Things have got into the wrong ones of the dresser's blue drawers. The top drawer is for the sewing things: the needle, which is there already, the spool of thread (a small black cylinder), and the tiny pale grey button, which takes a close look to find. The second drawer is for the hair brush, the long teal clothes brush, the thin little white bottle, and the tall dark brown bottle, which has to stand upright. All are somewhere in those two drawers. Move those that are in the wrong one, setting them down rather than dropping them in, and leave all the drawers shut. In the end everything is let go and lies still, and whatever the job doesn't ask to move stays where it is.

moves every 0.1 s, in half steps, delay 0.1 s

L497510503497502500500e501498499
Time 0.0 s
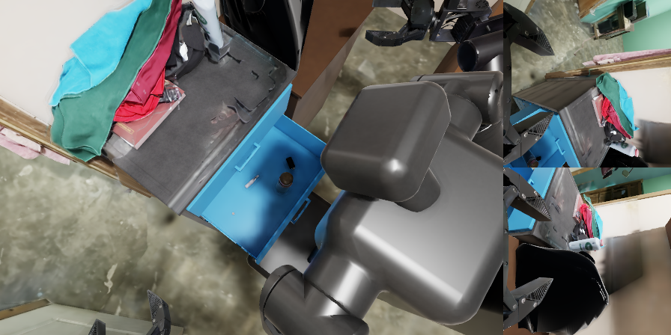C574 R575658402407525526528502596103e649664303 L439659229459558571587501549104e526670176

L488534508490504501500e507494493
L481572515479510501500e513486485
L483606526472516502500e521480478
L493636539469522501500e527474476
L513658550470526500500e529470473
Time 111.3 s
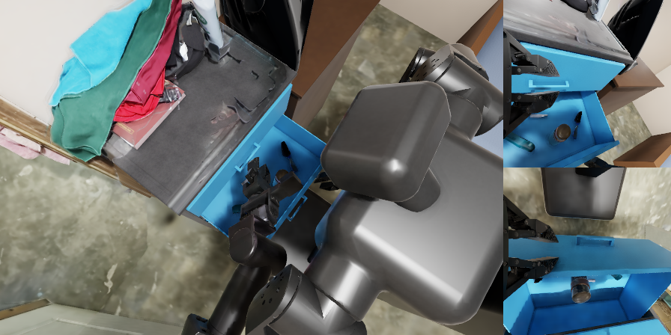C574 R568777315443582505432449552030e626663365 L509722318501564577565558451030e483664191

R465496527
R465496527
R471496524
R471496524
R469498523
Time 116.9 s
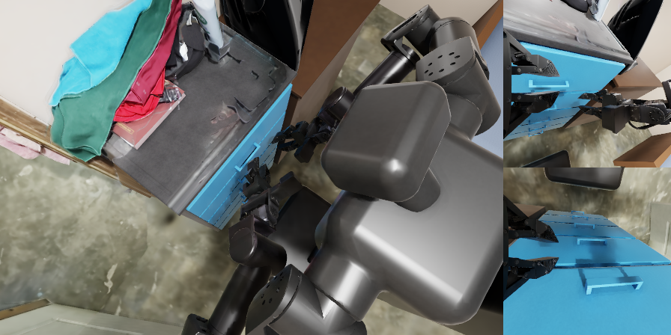C574 R527761349441581507433447552030e616651379 L509722318501564577565558451030e483664191

R504502496
R504502496
R503502497
R503502497
hold
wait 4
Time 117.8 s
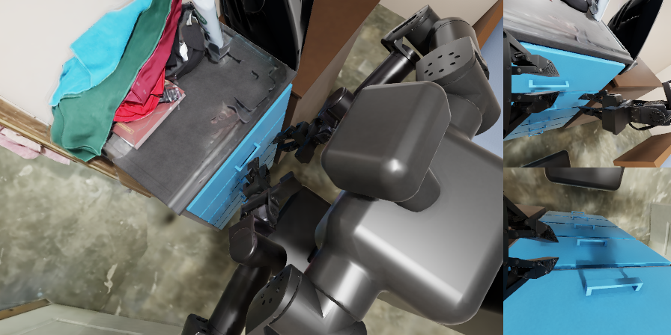C574 R528761349442581506433447552030e616651379 L509722318501564577565558451030e483664191

hold
hold
hold
hold
hold
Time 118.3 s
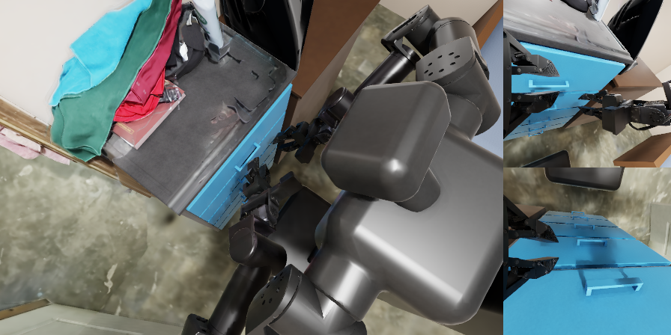C574 R528761349442581506433447552030e616651379 L509722318501564577565558451030e483664191

hold
hold
hold
hold
hold
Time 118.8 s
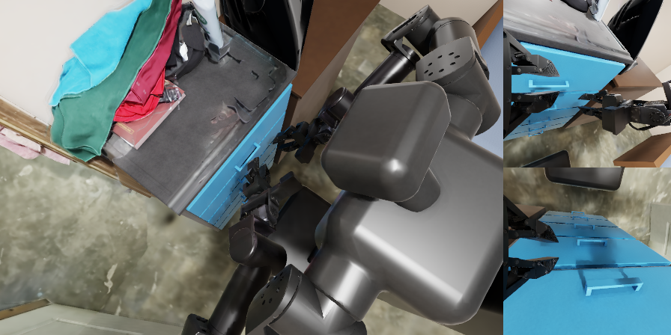C574 R528761349442581506433447552030e616651379 L509722318501564577565558451030e483664191

done
